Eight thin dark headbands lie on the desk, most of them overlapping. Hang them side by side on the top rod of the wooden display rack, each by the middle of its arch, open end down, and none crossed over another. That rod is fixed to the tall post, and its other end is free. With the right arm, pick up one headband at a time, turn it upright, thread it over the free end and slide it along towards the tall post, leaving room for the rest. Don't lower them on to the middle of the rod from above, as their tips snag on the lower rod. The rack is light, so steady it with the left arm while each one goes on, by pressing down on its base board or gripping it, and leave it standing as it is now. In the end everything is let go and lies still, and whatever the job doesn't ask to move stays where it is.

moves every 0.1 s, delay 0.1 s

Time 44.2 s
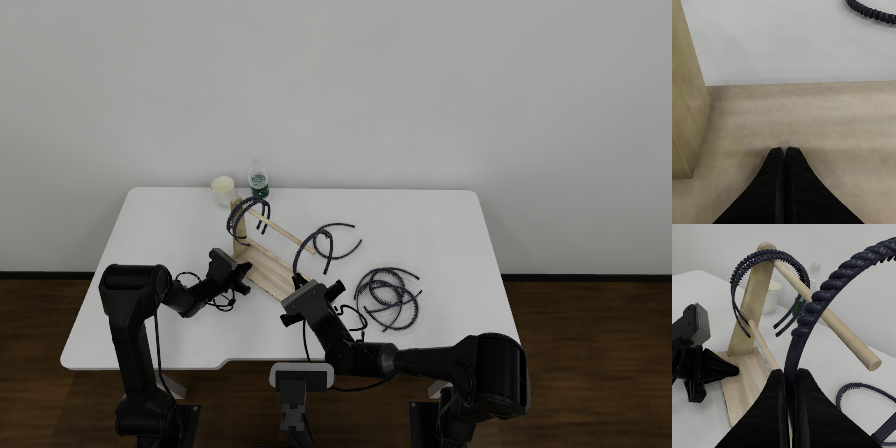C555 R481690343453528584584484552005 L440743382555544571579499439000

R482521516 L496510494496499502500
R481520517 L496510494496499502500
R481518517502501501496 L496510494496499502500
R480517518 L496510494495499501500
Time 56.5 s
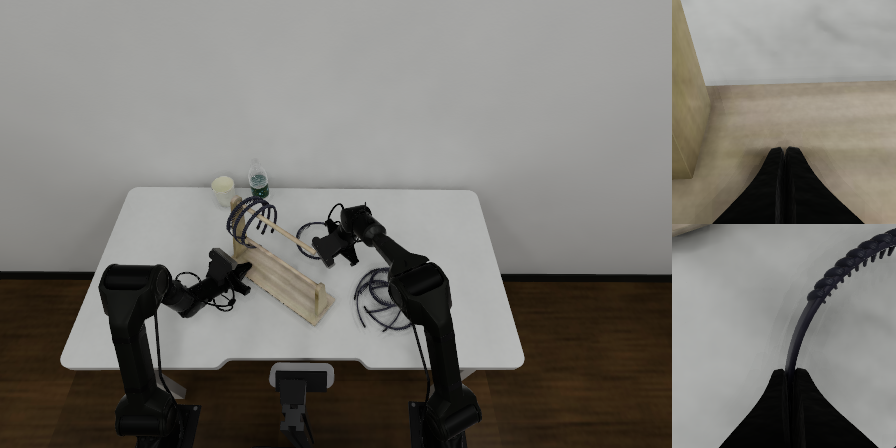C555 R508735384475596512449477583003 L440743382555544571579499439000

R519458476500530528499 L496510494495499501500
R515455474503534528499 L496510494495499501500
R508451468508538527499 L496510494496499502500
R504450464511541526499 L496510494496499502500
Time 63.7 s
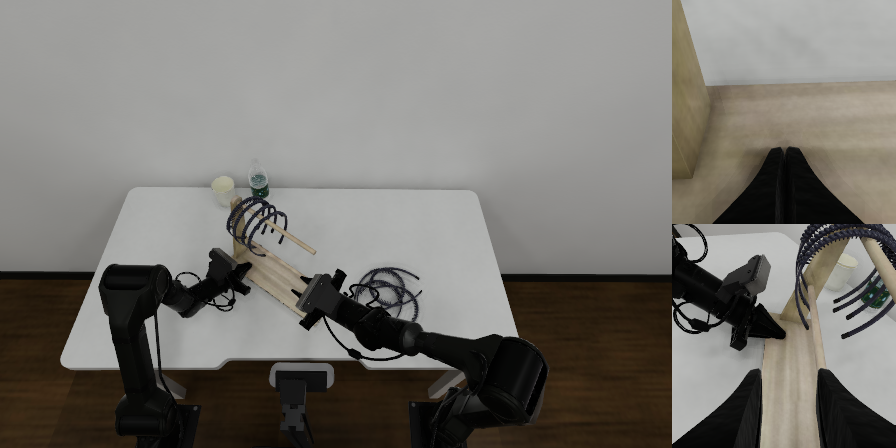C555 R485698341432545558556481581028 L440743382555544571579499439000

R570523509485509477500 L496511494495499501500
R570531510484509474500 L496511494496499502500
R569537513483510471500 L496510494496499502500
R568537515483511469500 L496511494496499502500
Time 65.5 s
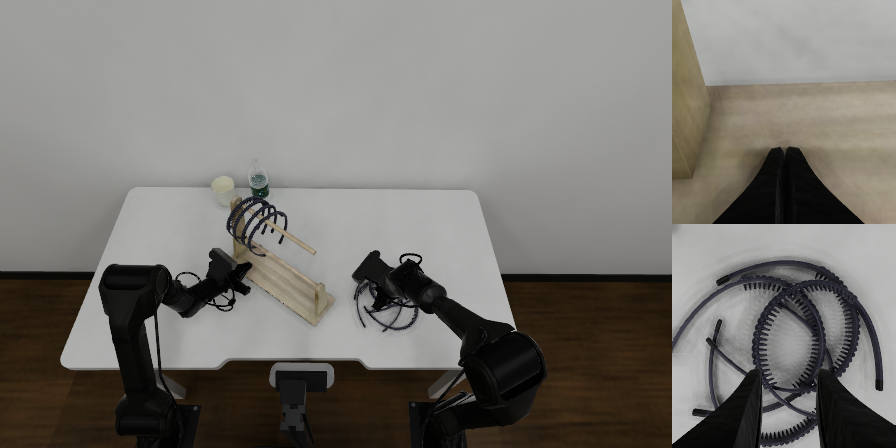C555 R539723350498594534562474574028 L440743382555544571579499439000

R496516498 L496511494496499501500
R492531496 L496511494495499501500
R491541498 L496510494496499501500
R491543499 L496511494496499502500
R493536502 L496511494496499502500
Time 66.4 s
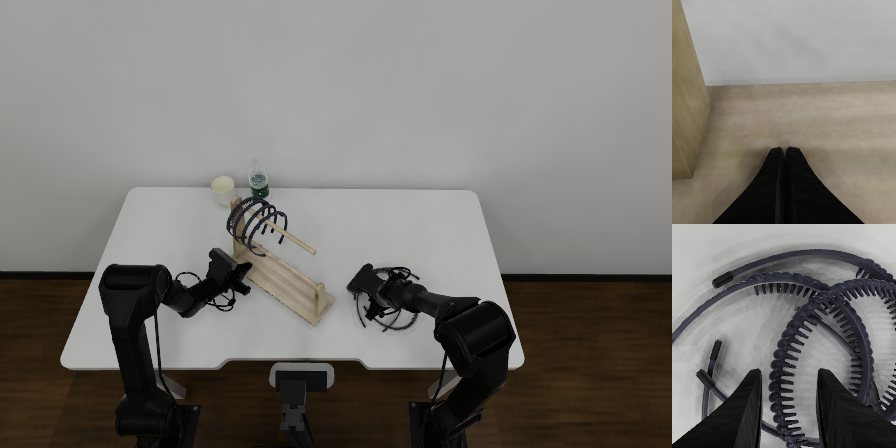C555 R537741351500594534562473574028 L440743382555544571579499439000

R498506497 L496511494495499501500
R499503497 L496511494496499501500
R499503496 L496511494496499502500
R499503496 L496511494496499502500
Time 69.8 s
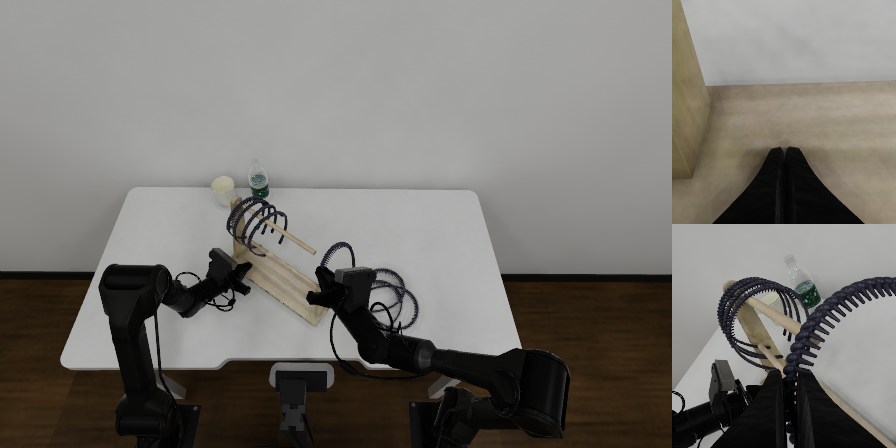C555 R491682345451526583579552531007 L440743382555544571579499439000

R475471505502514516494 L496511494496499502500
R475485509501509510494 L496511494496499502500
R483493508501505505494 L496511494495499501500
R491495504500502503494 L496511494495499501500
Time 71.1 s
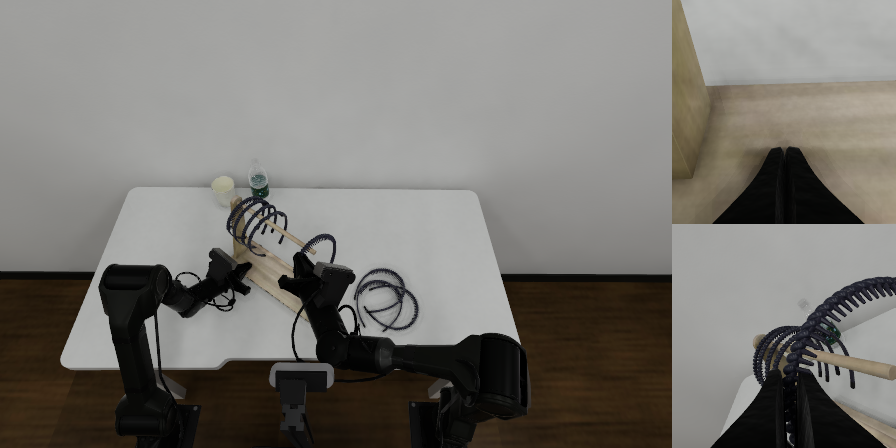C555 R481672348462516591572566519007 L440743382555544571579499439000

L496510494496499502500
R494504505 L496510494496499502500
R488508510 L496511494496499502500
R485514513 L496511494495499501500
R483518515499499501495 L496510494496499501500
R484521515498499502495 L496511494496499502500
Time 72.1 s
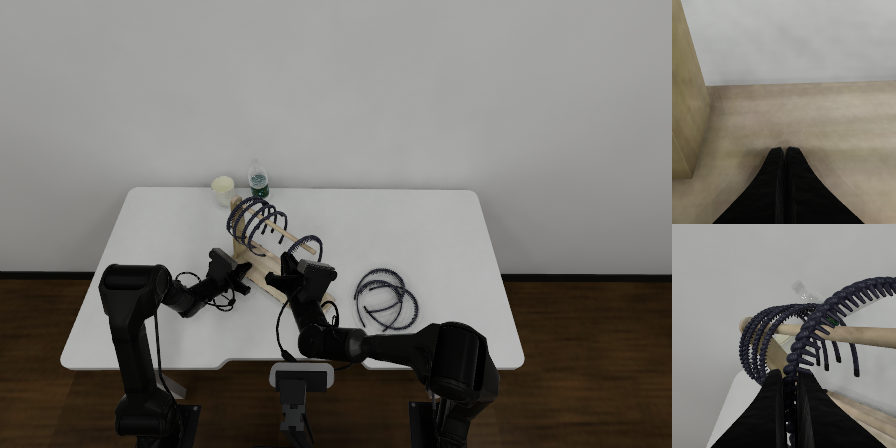C555 R471684355462518591572567517007 L440743382555544571579499439000

R466509529502498500495 L496510494496499502500
R466502527 L496510494496499502500
R468501525501498501495 L496511494495499501500
R476503523503498500495 L496511494495499501500
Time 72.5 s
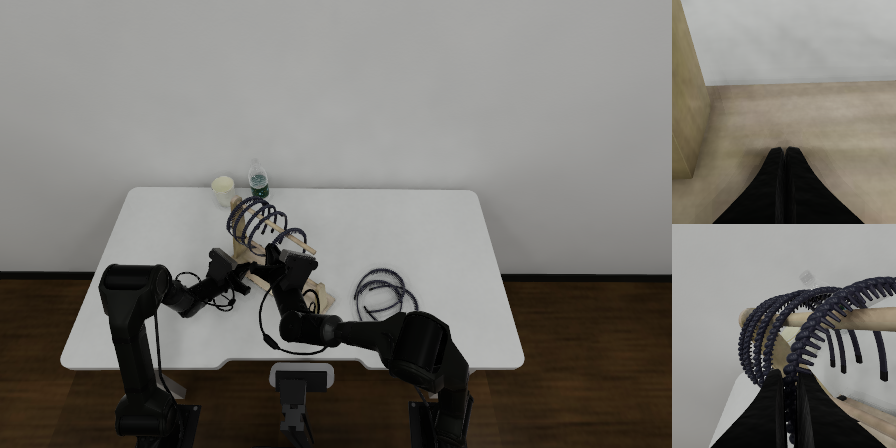C555 R462688363461517591571568518007 L440743382555544571579499439000

R482505523505497500495 L496511494496499502500
R491507519505497499495 L496511494496499502500
R496508515504497500495 L496510494496499502500
R498504508 L496511494495499501500
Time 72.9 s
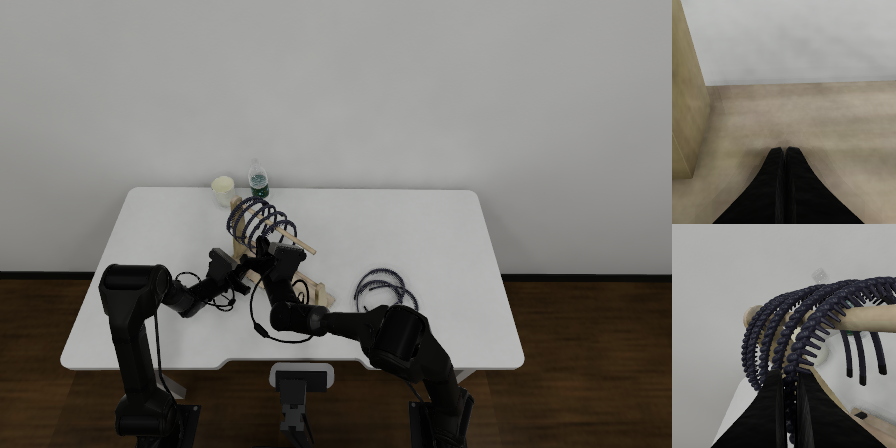C555 R455691370460513590571566522007 L440743382555544571579499439000

R499501505 L496511494495499501500
R501500503 L496510494496499502500
R501500503 L496510494496499502500
R501501502 L496511494496499502500
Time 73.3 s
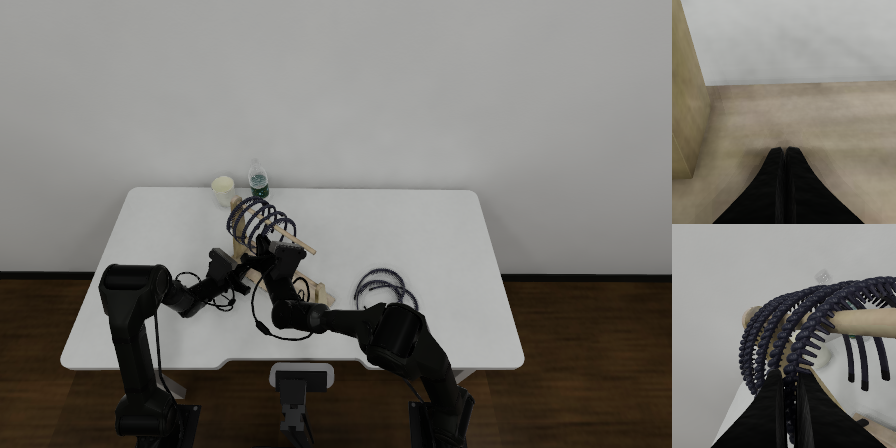C555 R455692372458512590571566524007 L440743382555544571579499439000

R501500502 L496510494496499501500
L496511494495499501500
L496511494495499501500
L496511494496499502500
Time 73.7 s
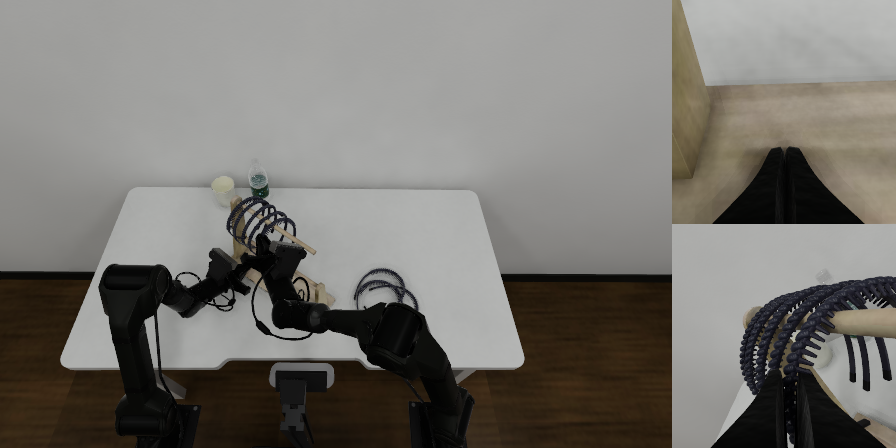C555 R454692372458512590571567524007 L440743382555544571579499439000

L496511494496499502500
L496510494496499502500
R500500500500500500523 L496510494495499501500
R500500500500500500523 L496511494495499501500
R500500499500500500515 L496511494496499502500
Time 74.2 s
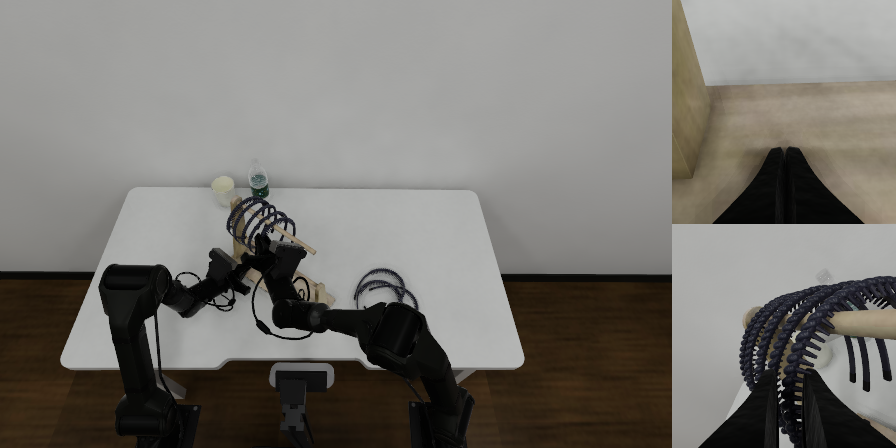C555 R454692372458512590571567524020 L440743382555544571579499439000

L496511494496499502500
R504501495 L496510494496499502500
R509501490 L496510494495499501500
R515499484499501500500 L496511494495499501500
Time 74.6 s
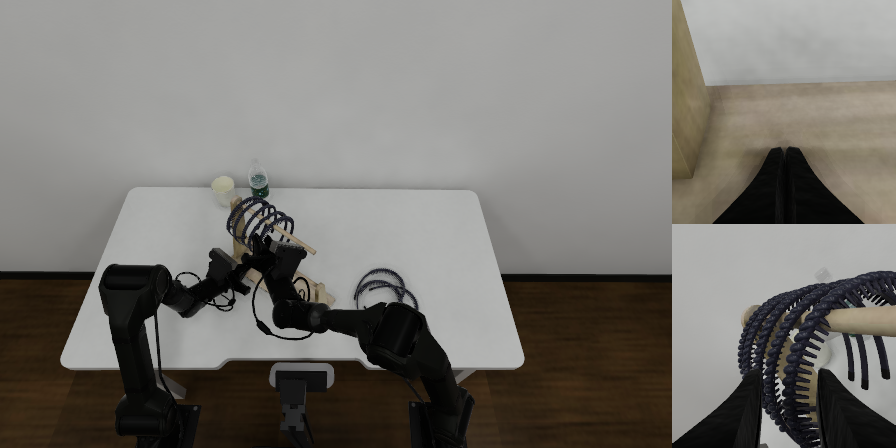C555 R455692372458512590571567524028 L440743382555544571579499439000

R518494481500501501500 L496511494496499502500
R521487473497498504500 L496510494496499502500
R525485468494496507500 L496510494496499502500
R531483464488492512500 L496510494495499501500
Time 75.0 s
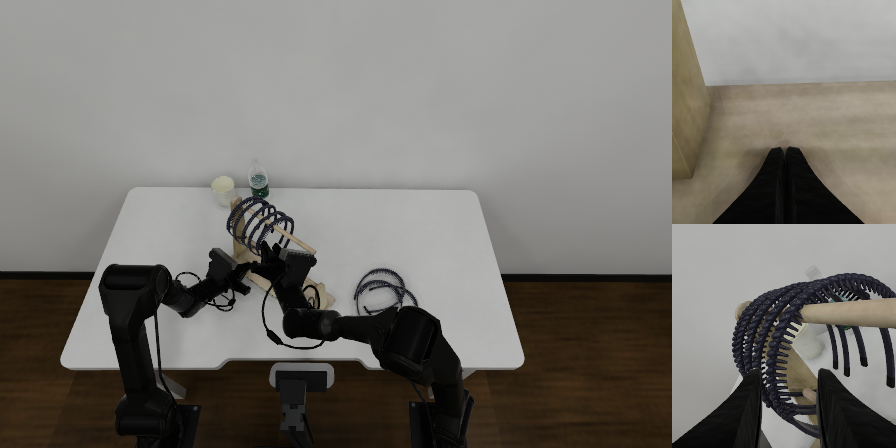C555 R461691365457515589570568523028 L440743382555544571579499439000

R533482460482489515500 L496511494495499501500
R540490459475487516500 L496511494496499502500
R546497461470487515500 L496510494496499502500
R554513474467492511500 L496510494496499502500
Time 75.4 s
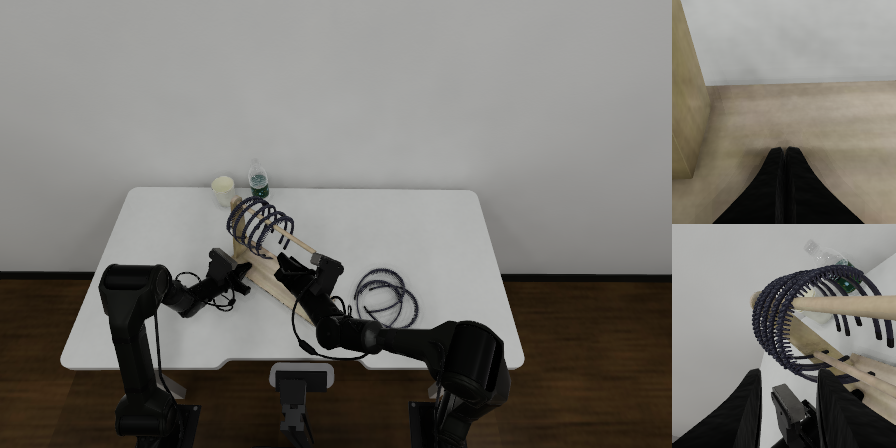C555 R473685352444524579555582513028 L440743382555544571579499439000

R556526484466496506500 L496510494495499501500
R557535494466502500500 L496510494496499501500
R556540498467505496500 L496510494496499502500
R552537500468508493500 L496510494496499502500
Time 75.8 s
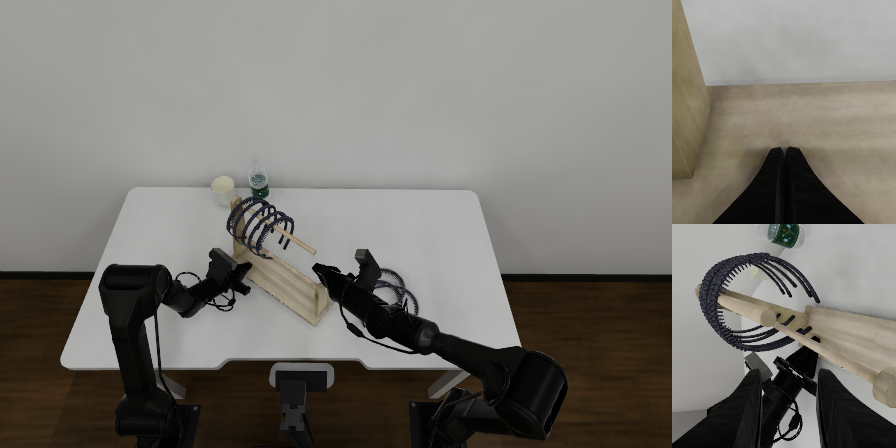C555 R490690348439544566548586487028 L440743382555544571579499439000

R538527499475508494500 L496511494495499501500
R545528501473511491500 L496511494495499501500
R552528505469515486500 L496510494496499502500
R557530505464519484500 L496510494496499502500
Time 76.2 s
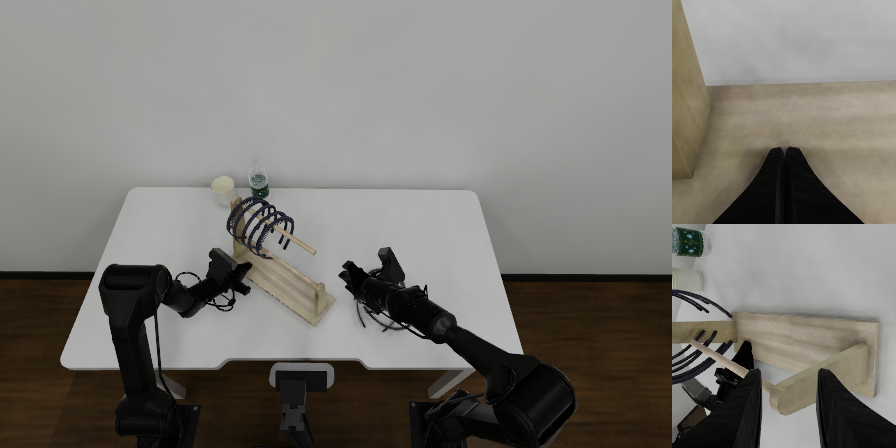C555 R508702349452571551552570451028 L440743382555544571579499439000

R554531504463522482500 L496510494496499502500
R551531503464522480500 L496510494496499501500
R543528502469521481500 L496510494495499501500
R538525502473520481500 L496510494495499501500
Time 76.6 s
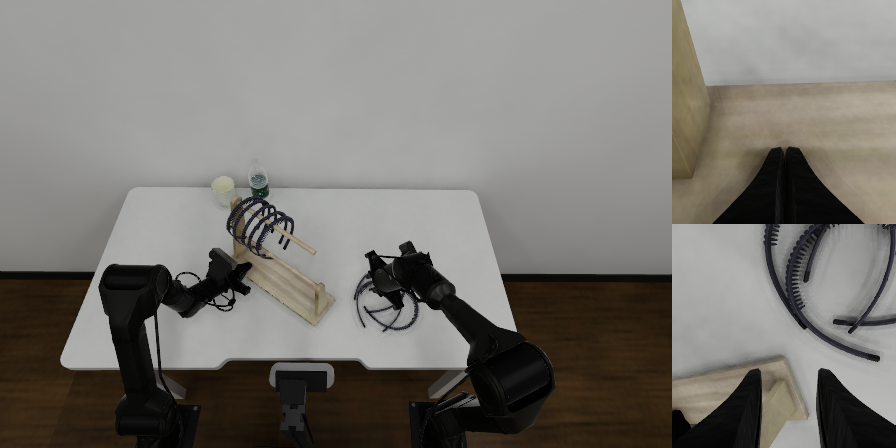C555 R526713351478594525547533418028 L440743382555544571579499439000

R530525501477517483500 L496511494496499502500
R523526500480514485500 L496511494496499502500
R514518499487508491500 L496510494496499502500
R506509499493504496500 L496510494496499501500
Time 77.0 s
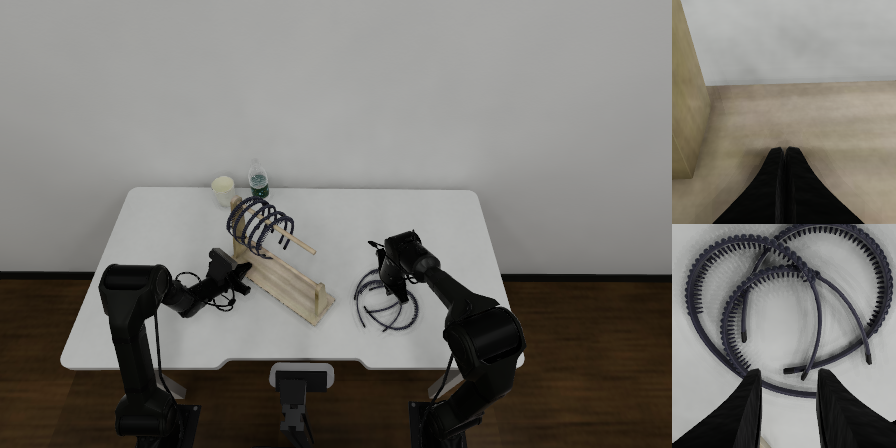C555 R536722353499600504535504406028 L440743382555544571579499439000

R502502498497502499500 L496511494495499501500
L496511494495499502500
L496510494496499502500
L496510494496499502500
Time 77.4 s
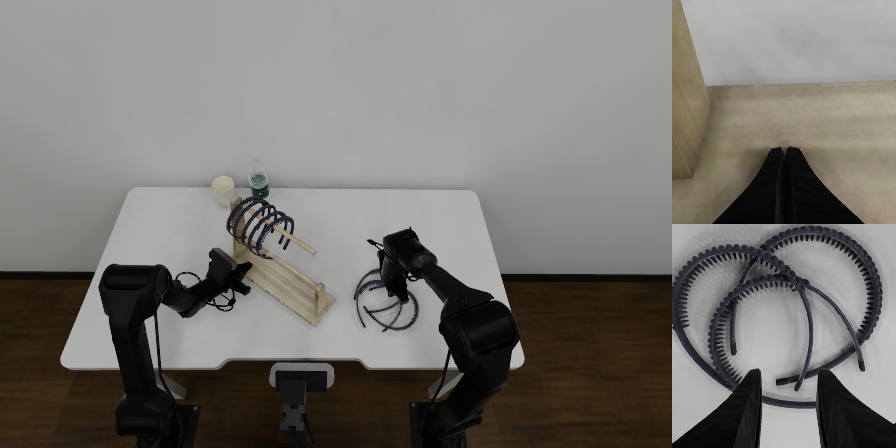C555 R537723352501600500533500406028 L440743382555544571579499439000

L496511494496499502500
L496511494495499501500
R500515492 L496510494496499501500
R501530485 L496510494496499501500
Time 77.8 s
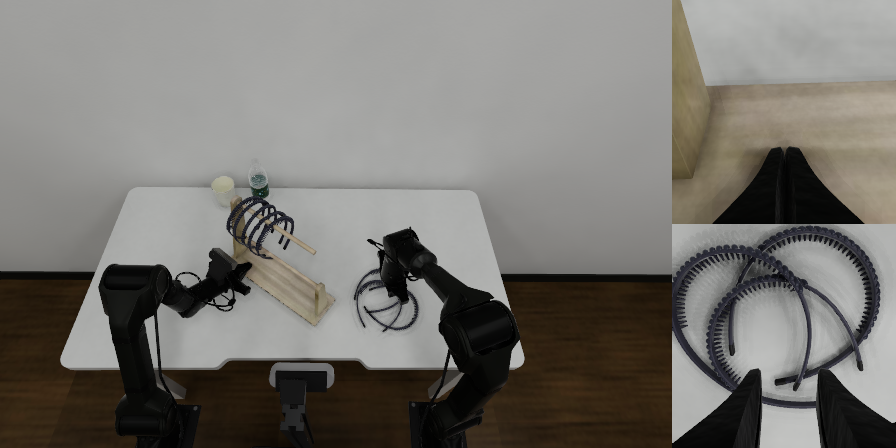C555 R537724352502600499533499406028 L440743382555544571579499439000

R501541485 L496511494496499502500
R500544489 L496511494496499502500
R499539495 L496510494496499501500
R499534498 L496511494495499501500
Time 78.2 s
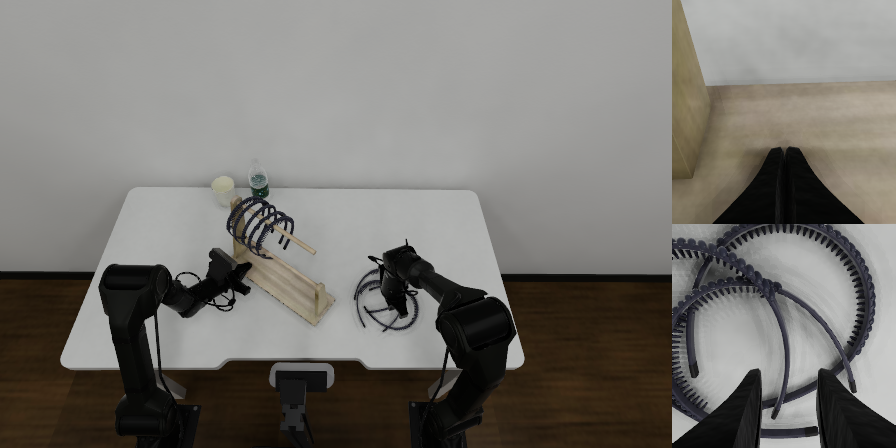C555 R538734347502600497531497405028 L440743382555544571579499439000

R498526499 L496511494495499501500
R499520499 L496511494496499502500
R499512499 L496511494496499502500
R499506498 L496511494496499502500
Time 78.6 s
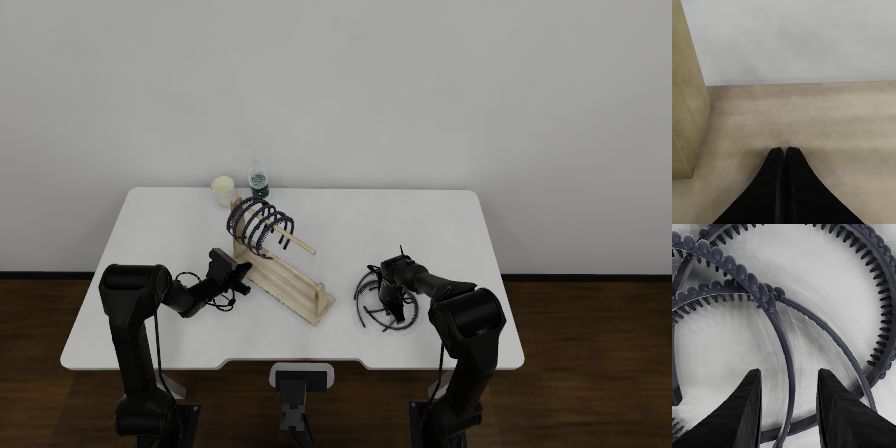C555 R538743348501600499531499405028 L440743382555544571579499439000

R500503498 L496511494495499501500
R500503497 L496511494495499501500
R500503497 L496511494496499502500
R500503497 L496511494496499502500
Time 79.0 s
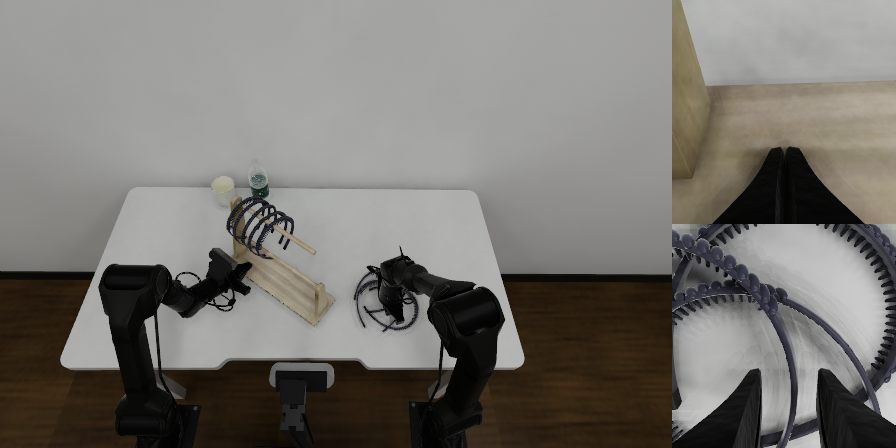C555 R538744348502600499531499405028 L440743382555544571579499439000

R500502498 L496511494496499502500
L496511494496499501500
L496511494495499501500
L496511494496499502500
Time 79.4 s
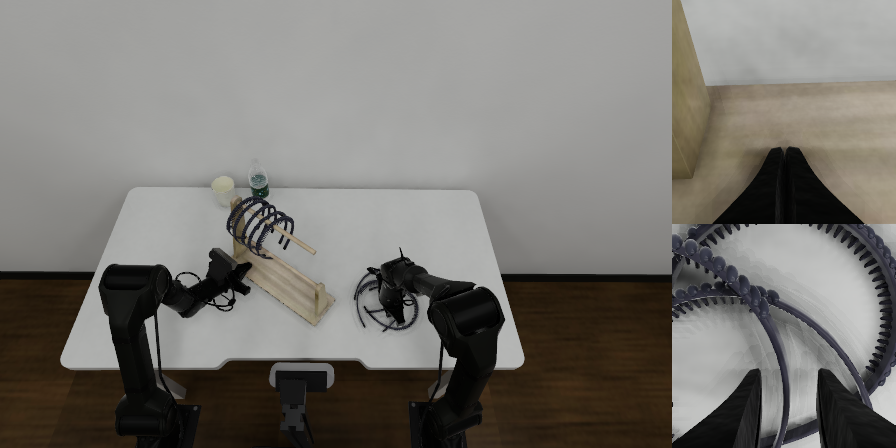C555 R538744347502600499531498405028 L440743382555544571579499439000

R499500500500500500473 L496511494496499502500
R500500500500500500473 L496511494496499502500
R500500500500500500487 L496511494496499501500
L496511494496499501500
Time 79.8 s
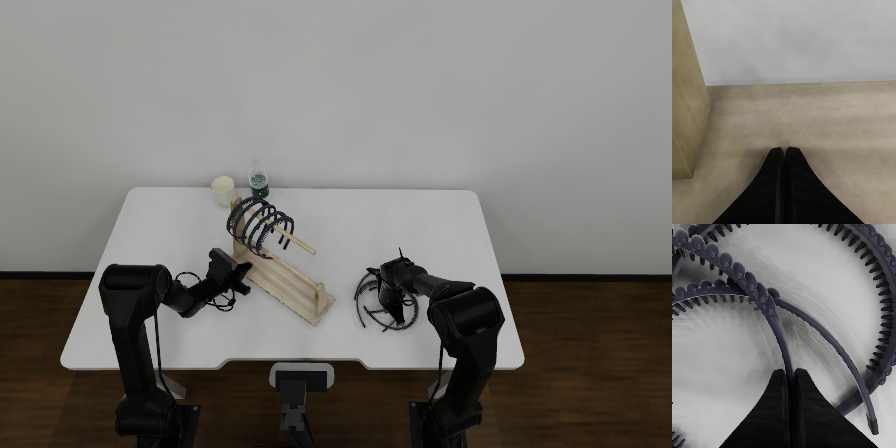C555 R538745347502600499532498405003 L440743382555544571579499439000

L496511494496499502500
L496511494495499502500
R500492500 L496511494496499501500
R500485500 L496511494496499501500
R499474502503498500499 L496511494496499502500
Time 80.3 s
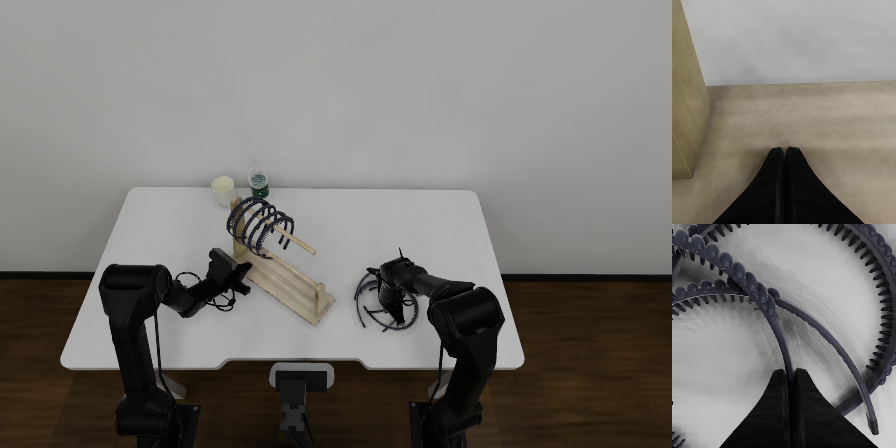C555 R538744347502600499532498405003 L440743382555544571579499439000

R498464505507495501499 L496510494496499501500
R495461510514489502499 L496511494495499501500
R493462514520483502499 L496511494495499501500
R490464516527478502499 L496511494496499502500
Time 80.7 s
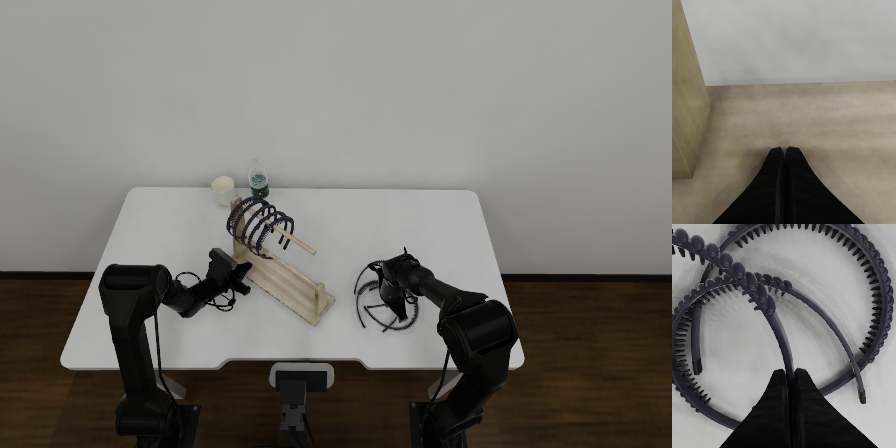C555 R537734348501600508538507408003 L440743382555544571579499439000

R487465517531475502499 L496511494496499502500
R484462519535472503499 L496511494496499502500
R482459520538471503499 L496511494496499501500
R481456519541470504499 L496511494496499501500
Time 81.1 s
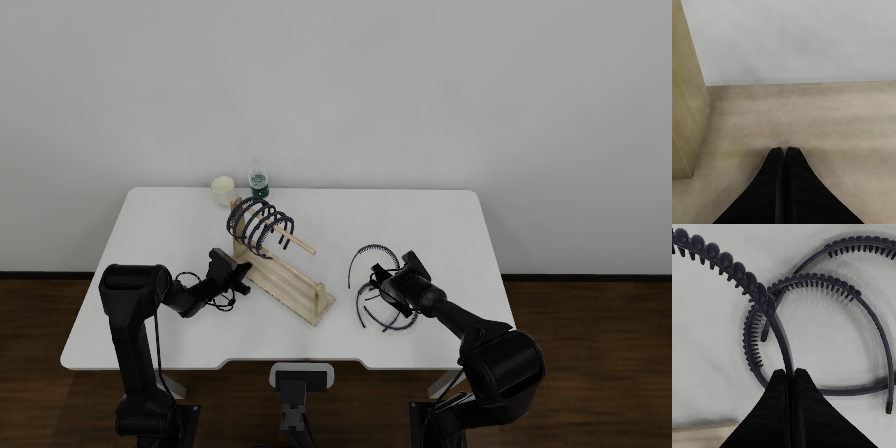C555 R534724352492592539560536428003 L440743382555544571579499439000

R480454518542470505499 L496511494496499501500
R478452516542470505499 L496511494495499501500
R477451515542470505499 L496511494496499502500
R472452512540467504499 L496511494496499502500
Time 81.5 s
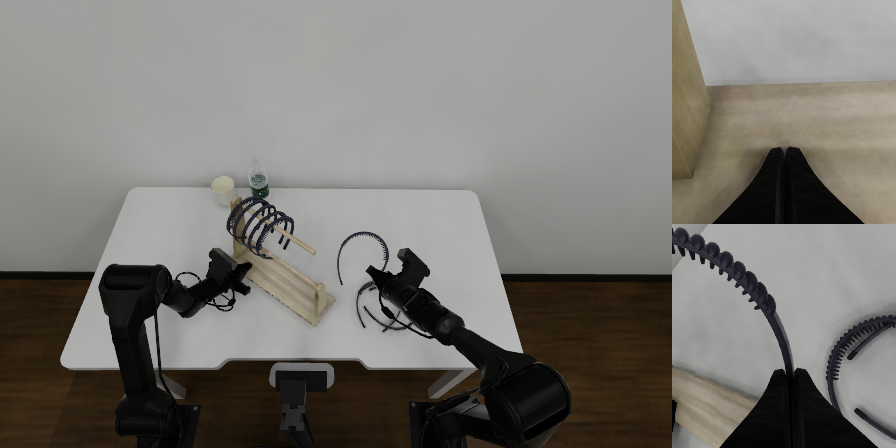C555 R527711357469567568574562473003 L440743382555544571579499439000

R468454509538465503499 L496511494496499502500
R462459503535462501499 L496511494496499501500
R459466499533462499499 L496511494496499501500
R460472498530464497499 L496510494496499502500
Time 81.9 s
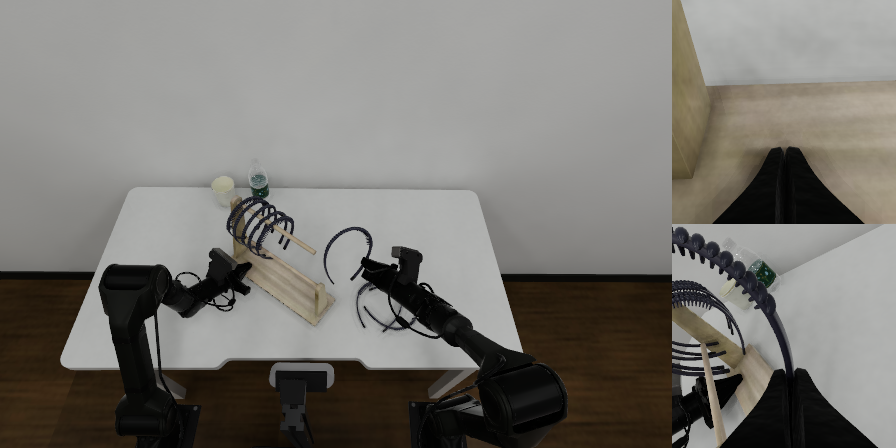C555 R516699359438537570571565528003 L440743382555544571579499439000

R462474499529467497499 L496510494496499502500
R465479501526472498499 L496511494495499501500
R466484502523475499499 L496511494495499501500
R469490507517483500499 L496511494496499502500
